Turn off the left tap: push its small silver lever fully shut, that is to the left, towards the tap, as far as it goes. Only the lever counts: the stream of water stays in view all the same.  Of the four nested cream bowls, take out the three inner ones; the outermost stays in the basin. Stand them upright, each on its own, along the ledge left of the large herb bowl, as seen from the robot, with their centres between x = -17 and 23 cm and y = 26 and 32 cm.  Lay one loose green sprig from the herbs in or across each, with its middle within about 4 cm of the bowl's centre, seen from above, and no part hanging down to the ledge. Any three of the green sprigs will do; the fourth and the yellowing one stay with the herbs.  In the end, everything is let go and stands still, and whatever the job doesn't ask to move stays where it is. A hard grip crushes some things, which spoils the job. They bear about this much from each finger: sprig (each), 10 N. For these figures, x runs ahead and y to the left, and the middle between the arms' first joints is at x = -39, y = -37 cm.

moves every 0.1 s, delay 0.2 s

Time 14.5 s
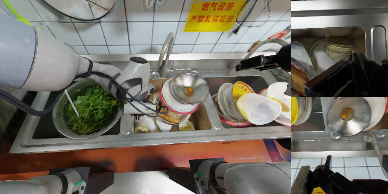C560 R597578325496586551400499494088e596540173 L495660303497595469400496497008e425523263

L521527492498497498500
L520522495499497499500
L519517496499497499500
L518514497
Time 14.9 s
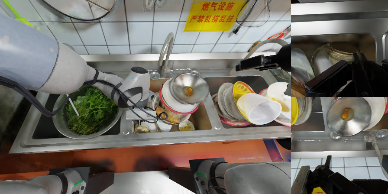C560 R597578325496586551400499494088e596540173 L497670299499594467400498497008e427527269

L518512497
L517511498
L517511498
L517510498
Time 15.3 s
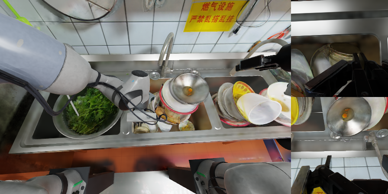C560 R597578325496586551400499494088e596540173 L497673298500594467400498497008e428528271

L517510498
L517509499
L517508499
L517507499
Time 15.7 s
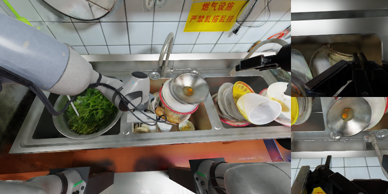C560 R597578325496586551400499494088e596540173 L497675298500594467400498497008e428529272

L517506499
L517505499
L517504499
L517504499
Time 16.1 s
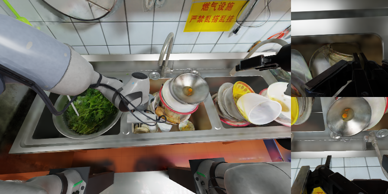C560 R597578325496586551400499494088e596540173 L497676298500594467400498497008e428530273

L516504500
L513503501
L508502503
L503501503
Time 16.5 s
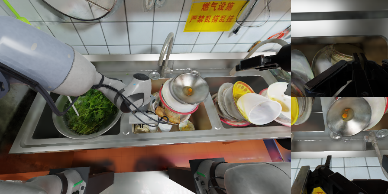C560 R597578325496586551400499494088e596540173 L500676297500594467400499495008e429530273

L499499502
L497498500
L497497499
L497497499
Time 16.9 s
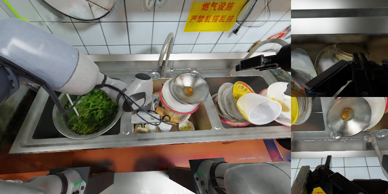C560 R597578325496586551400499494088e596540173 L502677298501594466400499494008e430532275

L497497499
L497497499
L497497499
L497497499
L498497499
L498497499
L498497499
L499498499
L499498499
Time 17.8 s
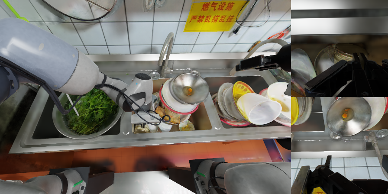C560 R597578325496586551400499494088e596540173 L502677298501594466400499494008e430532275

L499499498
L499500498
L499501498
hold
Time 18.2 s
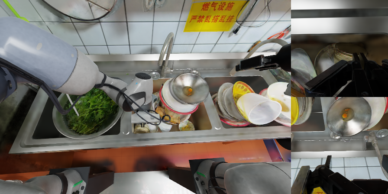C560 R597578325496586551400499494088e596540173 L502676298501594466400499494008e430532275

hold
hold
hold
hold
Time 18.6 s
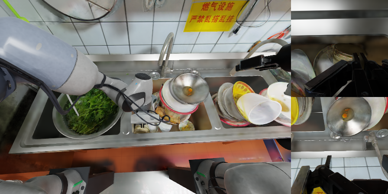C560 R597578325496586551400499494088e596540173 L501677297500594466400498494008e430531274

L502505499500500499492
L502510498500500499492
L503525494501500499492
L505539491
L505537492
L507545490
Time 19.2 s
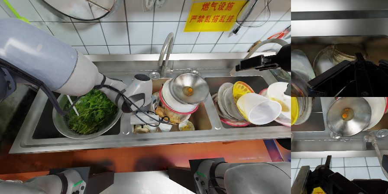C560 R597578325496586551400499494088e596540173 L501679296501594467400499495000e430532275

L509550490
L508544493
L508544494500498500500
L508543496
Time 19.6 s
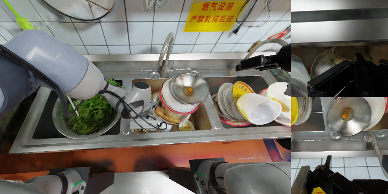C560 R597578325496586551400499494088e596540173 L501689293502594467400500496000e433537279

L507542499
L506542500
L507536501
L505531501
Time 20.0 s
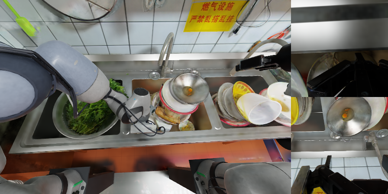C560 R597578325496586551400499494088e596540173 L502696291503594467400502496000e436542283

L504525505
L504521508
L503518514
L503516518
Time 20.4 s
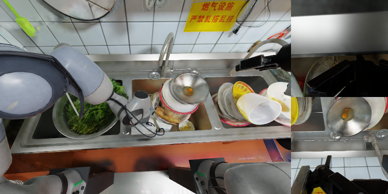C560 R597578325496586551400499494088e596540173 L502702291503594467400502496000e438546285

L502515520
L501515521
L500516520
L500517520
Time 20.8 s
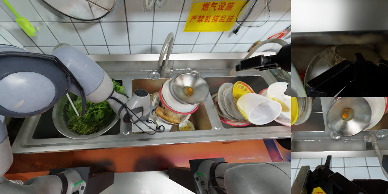C560 R597578325496586551400499494088e596540173 L503702296504595468400502494000e438547286

L499518519
L499519519
L498519518
L498519517
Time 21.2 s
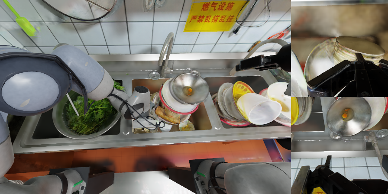C560 R597578325496586551400499494088e596540173 L503703301504595469400502494000e437548287

L498520516
L498520515
L498517512
L499513509
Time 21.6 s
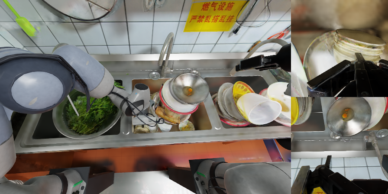C560 R597578325496586551400499494088e596540173 L503704306504595469400502494000e437550289

L499505504
L499497500500500502500
L498490500506496503500
L498483500513491504500
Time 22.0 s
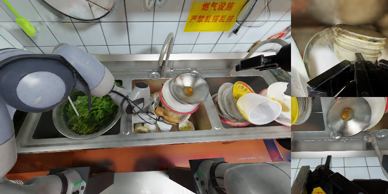C560 R597578325496586551400499494088e596540173 L503704308504595469400502494000e438550289

L496479500519487506500
L494476499522486507500
L492476499521485508534
L493476500520483507534
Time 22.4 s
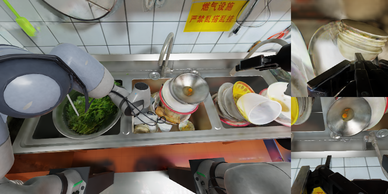C560 R597578325496586551400499494088e596540173 L504699310504598482401502485000e440545283

L492480502513479505533
L492484503508476503520
L492488504504474502506
L491492506502472501500
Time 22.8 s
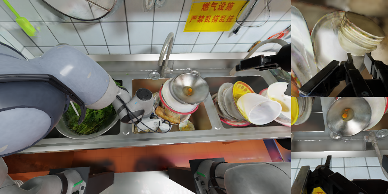C560 R597578325496586551400499494088e596540173 L504692309501600498405500468034e446537272

L493494505500471501500
L495494503500470501500
L496493501500470501500
L496492500500470502500
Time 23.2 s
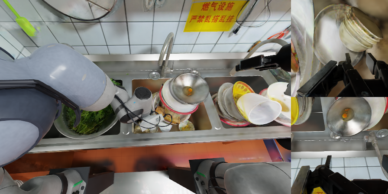C560 R597578325496586551400499494088e596540173 L502689311501600499415501447034e446534269

L496491500500471502500
L496491500499471502500
L495490500499471502500
L495490500499470502500
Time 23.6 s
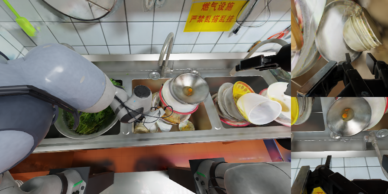C560 R597578325496586551400499494088e596540173 L502687312502600500433501426034e446532266

L495491500499470502500
L495491500499470502500
L495491500499471501500
L496491500499471501500
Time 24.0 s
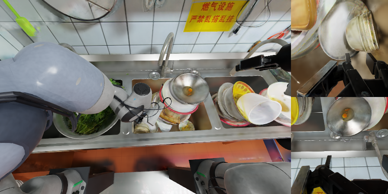C560 R597578325496586551400499494088e596540173 L501684313502600500455501411034e446531263

L496490500499471501500
L496490499499470502500
L497493498499478502500
L498496497499486502500
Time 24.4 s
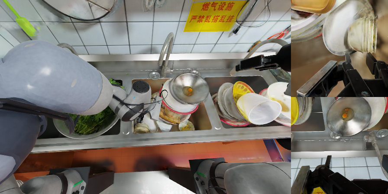C560 R597578325496586551400499494088e596540173 L500681315502600501484501401034e446529261

L498499497499492501500
L498500497499495501500
L498501497499496501500
L498500498499496501500
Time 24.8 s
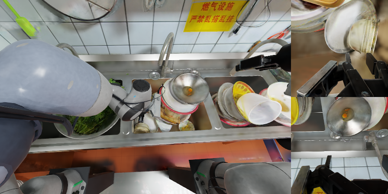C560 R597578325496586551400499494088e596540173 L500680314501600501493501400034e446528259

L499500498499497501500
hold
hold
hold
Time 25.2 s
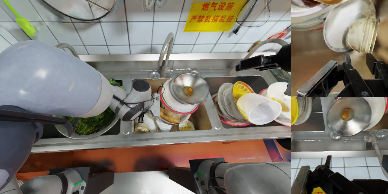C560 R597578325496586551400499494088e596540173 L500680314500600500496500400034e447528259

hold
hold
hold
L501501500500503499470
L501501499499505499470
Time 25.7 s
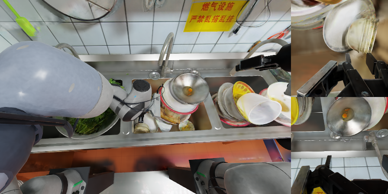C560 R597578325496586551400499494088e596540173 L500680314500600500497500400034e447528258

L502502496498512498471
L503503493497519496487
L503505491496524495500
L502506490495526494500
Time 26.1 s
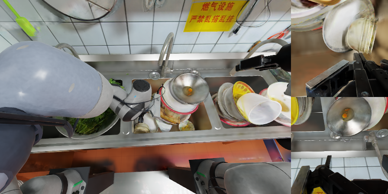C560 R597578325496586551400499494088e596540173 L500680313501600499489499401004e446528259

L501507490495527494500
L501507489495528494496
L502508489495528494514
L503509488495529494500
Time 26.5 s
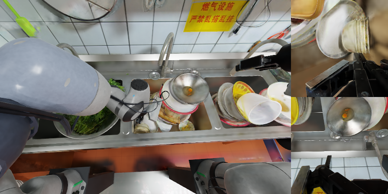C560 R597578325496586551400499494088e596540173 L501681311504600494467496406004e444528261

L504510489494528494505
L504511489494528494492
L505512489494528494488
L507512491494528493500
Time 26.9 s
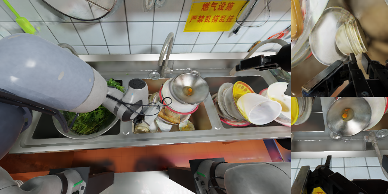C560 R597578325496586551400499494088e596540173 L500681307506599488443494418012e442528263

L508512491494528493500
L509512492494528493500
L510511493494528493494
L511511494494528493514
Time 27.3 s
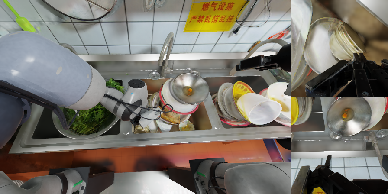C560 R597578325496586551400499494088e596540173 L500682303506598482422493437006e440529266

L511511494494528493500
L510512495494528493505
L509512495495529493491
L508513496495529493486
